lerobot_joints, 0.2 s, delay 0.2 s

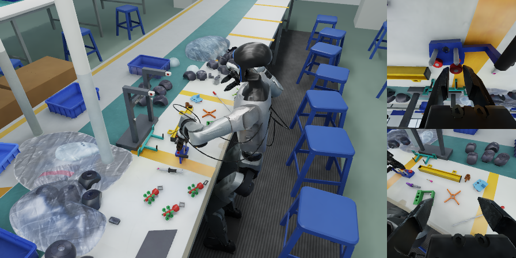R joints 29 -38 -70 -46 34 69 67, 160 -283 176, 74 32 -60, 35 -93 -6, 82. L joints -81 59 -88 -10 34 -23 -61, 285 108 45, 27 -1 -96, 0 100 -1, 22. Camera -34 966 893, 22 -75 -63, -96 -28 0
{"right_j1.pos": 28.5, "right_j2.pos": -38.4, "right_j3.pos": -69.6, "right_j4.pos": -46.5, "right_j5.pos": 34.1, "right_j6.pos": 69.1, "right_j7.pos": 67.3, "right_grip.pos": 100, "left_j1.pos": -80.8, "left_j2.pos": 59.3, "left_j3.pos": -88.2, "left_j4.pos": -10.2, "left_j5.pos": 34.0, "left_j6.pos": -23.3, "left_j7.pos": -60.8, "left_grip.pos": 27}

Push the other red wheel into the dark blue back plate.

{"right_j1.pos": 28.5, "right_j2.pos": -38.4, "right_j3.pos": -69.6, "right_j4.pos": -46.5, "right_j5.pos": 34.1, "right_j6.pos": 69.1, "right_j7.pos": 67.3, "right_grip.pos": 100, "left_j1.pos": -79.6, "left_j2.pos": 58.9, "left_j3.pos": -89.0, "left_j4.pos": -10.2, "left_j5.pos": 36.4, "left_j6.pos": -22.5, "left_j7.pos": -59.4, "left_grip.pos": 0}
